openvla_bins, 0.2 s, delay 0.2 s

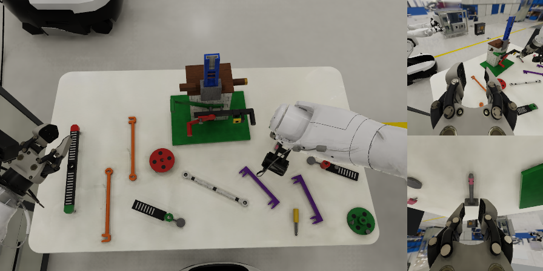R 246 -5 924, 17 9 98, -88 -45 19, 29. L -319 -2 671, 54 -76 36, 84 50 -21, 41. Camera 897, 0 -39 -92

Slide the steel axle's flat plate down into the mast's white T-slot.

128 131 135 128 128 128 49 128 128 128 128 128 128 80
